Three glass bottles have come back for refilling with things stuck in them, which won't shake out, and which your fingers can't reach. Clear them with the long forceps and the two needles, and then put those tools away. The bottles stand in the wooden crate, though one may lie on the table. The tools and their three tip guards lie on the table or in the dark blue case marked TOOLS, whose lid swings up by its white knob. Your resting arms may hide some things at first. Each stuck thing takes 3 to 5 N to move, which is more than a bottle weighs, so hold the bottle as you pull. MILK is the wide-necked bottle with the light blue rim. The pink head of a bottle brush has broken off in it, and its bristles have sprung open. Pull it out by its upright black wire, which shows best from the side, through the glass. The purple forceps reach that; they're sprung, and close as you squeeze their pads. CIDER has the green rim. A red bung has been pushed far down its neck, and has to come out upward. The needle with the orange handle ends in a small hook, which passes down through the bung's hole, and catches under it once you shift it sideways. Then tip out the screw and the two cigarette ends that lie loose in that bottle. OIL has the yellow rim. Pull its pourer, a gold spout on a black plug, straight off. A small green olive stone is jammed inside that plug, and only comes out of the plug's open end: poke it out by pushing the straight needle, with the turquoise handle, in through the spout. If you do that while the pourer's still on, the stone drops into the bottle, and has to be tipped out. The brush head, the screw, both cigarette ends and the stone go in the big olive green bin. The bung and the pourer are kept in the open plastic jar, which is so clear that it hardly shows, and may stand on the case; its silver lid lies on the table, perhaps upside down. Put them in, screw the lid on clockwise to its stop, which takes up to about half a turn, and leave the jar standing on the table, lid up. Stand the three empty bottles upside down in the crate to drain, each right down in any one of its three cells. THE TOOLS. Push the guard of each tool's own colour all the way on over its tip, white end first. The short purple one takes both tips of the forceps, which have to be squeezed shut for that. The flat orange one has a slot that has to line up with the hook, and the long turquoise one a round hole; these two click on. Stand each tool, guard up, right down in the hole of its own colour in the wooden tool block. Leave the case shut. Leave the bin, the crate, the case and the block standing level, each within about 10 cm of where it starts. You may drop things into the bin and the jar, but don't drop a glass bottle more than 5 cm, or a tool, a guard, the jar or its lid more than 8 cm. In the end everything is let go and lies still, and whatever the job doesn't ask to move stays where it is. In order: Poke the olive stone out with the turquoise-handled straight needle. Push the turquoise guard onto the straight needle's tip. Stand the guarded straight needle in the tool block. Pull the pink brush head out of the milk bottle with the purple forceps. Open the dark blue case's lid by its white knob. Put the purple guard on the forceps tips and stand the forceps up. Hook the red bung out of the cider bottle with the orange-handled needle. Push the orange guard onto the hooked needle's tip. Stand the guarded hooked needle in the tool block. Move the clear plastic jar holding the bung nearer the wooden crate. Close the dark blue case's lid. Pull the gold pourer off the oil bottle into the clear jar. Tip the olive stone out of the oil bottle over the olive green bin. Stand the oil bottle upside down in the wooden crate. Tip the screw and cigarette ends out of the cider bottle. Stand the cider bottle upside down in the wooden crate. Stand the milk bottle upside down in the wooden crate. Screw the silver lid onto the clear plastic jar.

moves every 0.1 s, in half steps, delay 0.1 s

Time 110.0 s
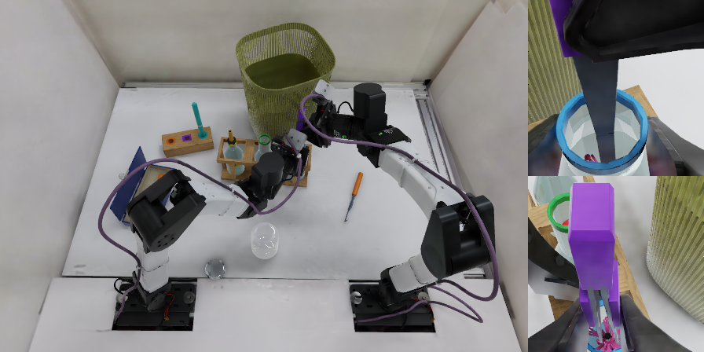C560 R520678385414531541542499591017 L524700389549508587587500451042

R497508501
R498510499
R498510499
R500510500
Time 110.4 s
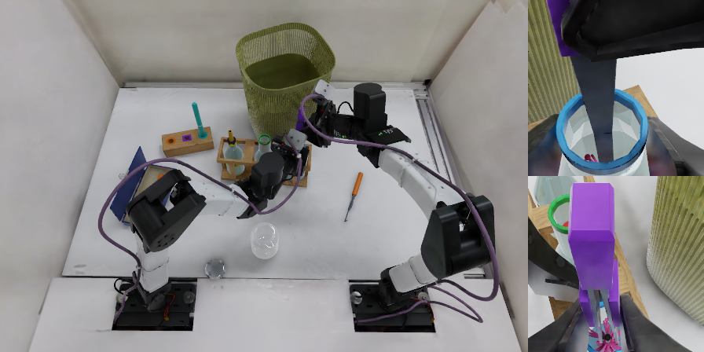C560 R520678385414531540542499591017 L524700389549508587587500451042

R499506502
R499506502
R499506502
R499504502
R499504502
R499504502
hold
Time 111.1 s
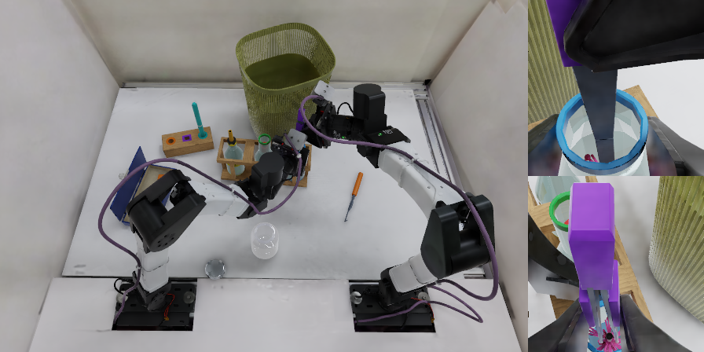C560 R520679385414531540542500591017 L524700389549508587587500451042

hold
hold
hold
R500498500502500501483
R500498500502500501483
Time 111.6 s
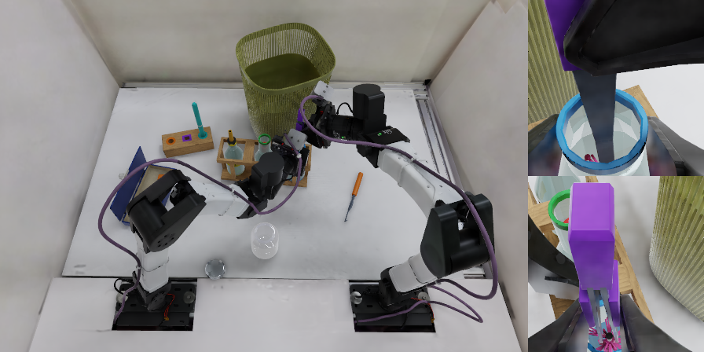C560 R520679385414531540542500591015 L524700389549508587587500451042

R500498500502500501485
R500498500502500501485
R500498500502500501485
hold
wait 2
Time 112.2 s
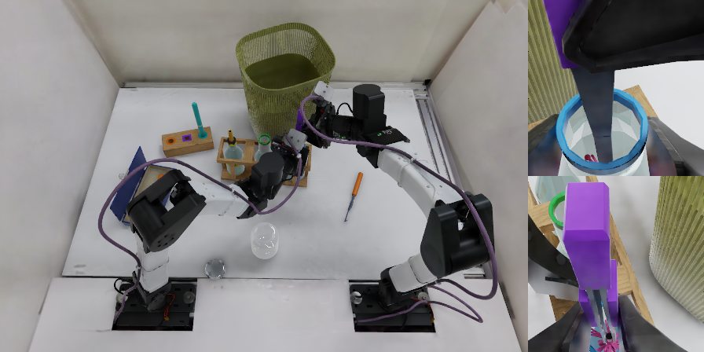C560 R520679385413531539541499591015 L524700389549508587587500451042

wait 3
R502496501 L500510500498500503490
R502492501 L498520499497500505490
R502484501 L497528498495500508490
R502476501 L496538495492500512490
R500466500 L496538495492500512490
R502456501 L496536495493500510490
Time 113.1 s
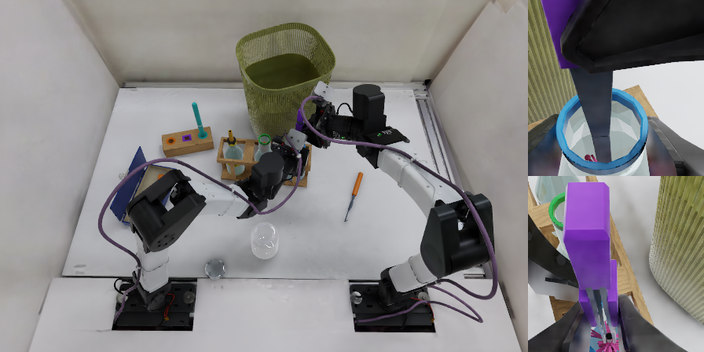C560 R520679385413531539541499591015 L524700389549508587587500451042

R502446501 L498536496492500509490
R502438501 L498536496493500510490
R500434500 L498536496493500510490
R501432498 L498536496493500510490
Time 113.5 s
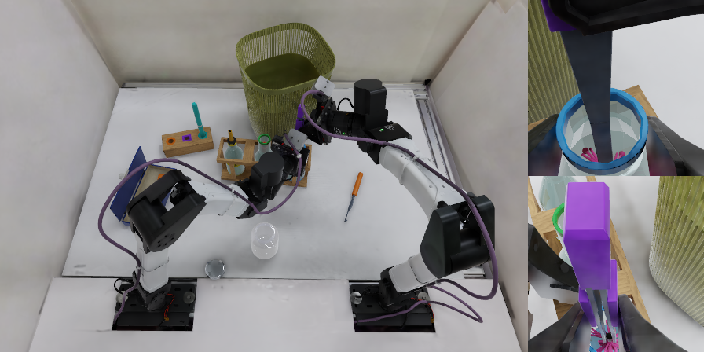C560 R520674385413531539541500591015 L524700389549508587587500451042

R501428498 L498536496492502509490
R502426497 L498536496492500509490
R502420497 L498536496492500509490
R501416498 L496536495493500510490
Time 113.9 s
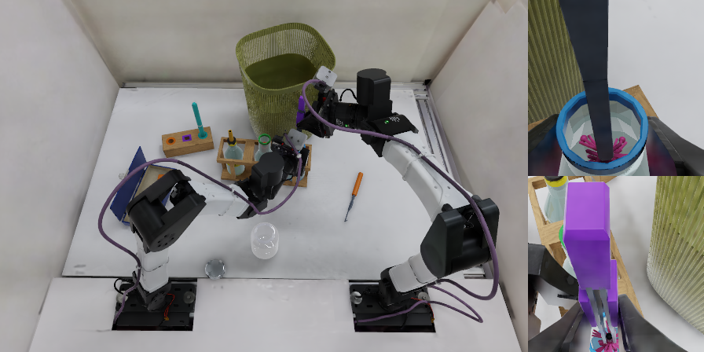C560 R520666385414531539541500591015 L524700389549508587587500451042

R501410498 L498536496493500510490
R500406500 L498536496493500510490
R500402500 L498536496492500509490
R501404498 L498536496492500509490
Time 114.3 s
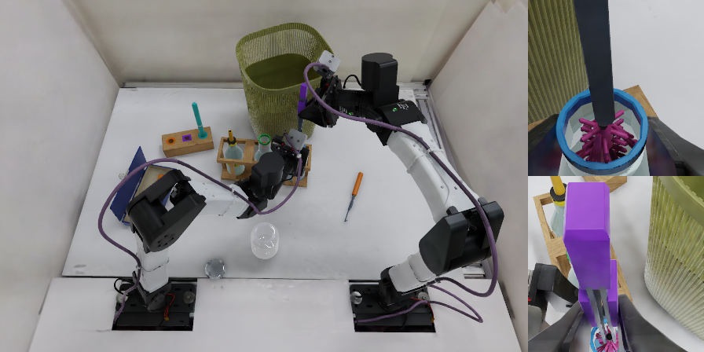C560 R520656385414532539542500591015 L524700389549508587587500451042

R501424496 L498536496492500509490
R502438494 L498536496493502510490
R502456494 L498536496493502510490
R501466496494500498490 L498536496493500510490
